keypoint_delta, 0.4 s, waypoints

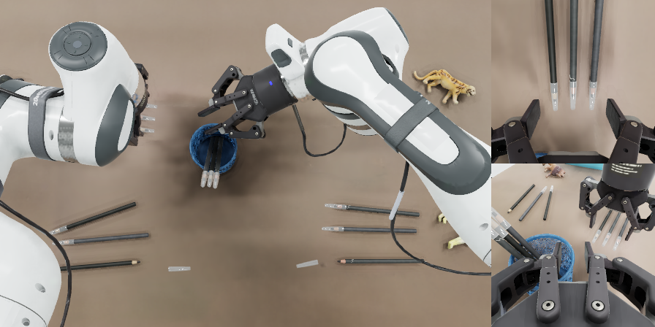R -58 764 170, -83 46 -31, -35 0 94, 32. L -200 848 203, -1 100 -1, 13 1 99, 79. Camera 883, 1 99 12, 100 -1 0

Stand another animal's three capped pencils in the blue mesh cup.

R493514497503503497500503506 L501520499501500506499501497
